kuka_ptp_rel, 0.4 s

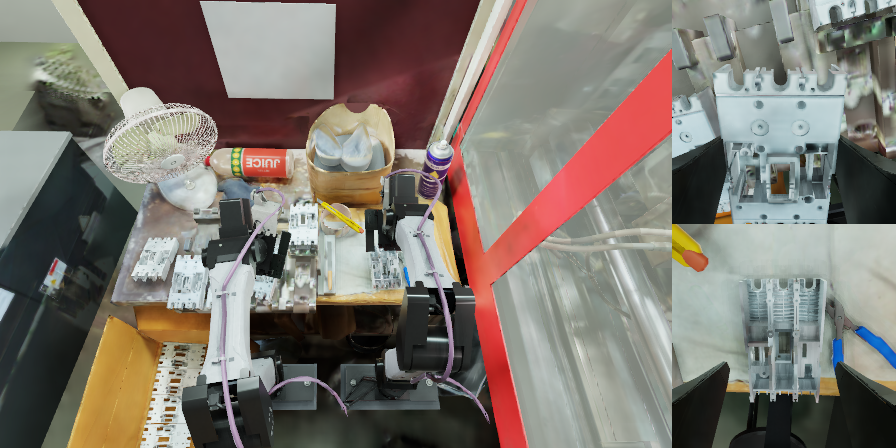R joints -1 88 62 -43 -2 -3, 312 -145 95, 36 2 -93, 3 -100 -1, 81. L joints 8 66 54 -51 12 19, 247 156 142, 47 -13 -87, -24 -97 2, 73. Camera -81 9 921, 49 -2 -87, 0 -100 2

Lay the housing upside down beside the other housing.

R: PTP_REL {A1 -1.77, A2 -0.67, A3 0.71, A4 -1.51, A5 -4.75, A6 0.23}
R: GRIP(80.3)
L: PTP_REL {A1 2.24, A2 1.91, A3 2.57, A4 -2.08, A5 4.99, A6 -0.38}
L: GRIP(31.7)
